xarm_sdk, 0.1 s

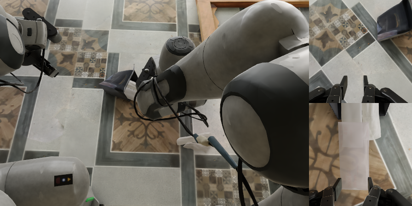R 383 6 41, 1 5 -100, 97 -25 0, 52. L 350 370 202, 18 -10 -98, -50 -87 0, 33. Camera 3 -2 862, 41 5 -91, 18 -98 3
right.set_servo_cartesian([383.1, 6.1, 41.0, -179.8, -3.2, 75.2])
right.set_gripper_position(494)
left.set_servo_cartesian([350.3, 370.1, 201.9, -179.8, -12.2, -29.7])
left.set_gripper_position(311)

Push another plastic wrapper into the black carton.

right.set_servo_cartesian([384.9, 15.0, 40.7, -179.8, -3.2, 75.2])
right.set_gripper_position(117)
left.set_servo_cartesian([350.1, 370.0, 201.8, -179.8, -12.2, -29.7])
left.set_gripper_position(305)
